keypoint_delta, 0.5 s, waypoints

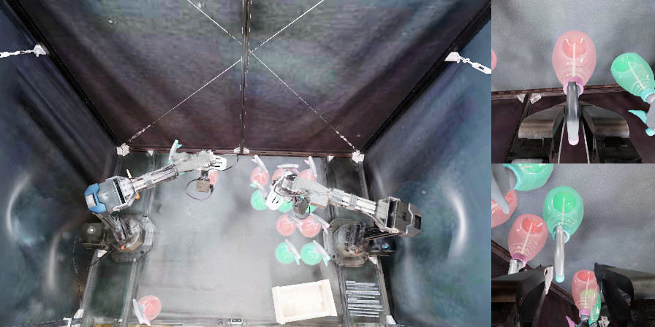R 121 1011 368, -30 93 22, -59 -1 -80, 41. L -123 1045 507, -4 94 35, -100 -6 4, 10. Camera 1245, 3 90 44, 100 -3 0

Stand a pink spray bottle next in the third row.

R437468416495504491512505471 L505479358557506488528505465
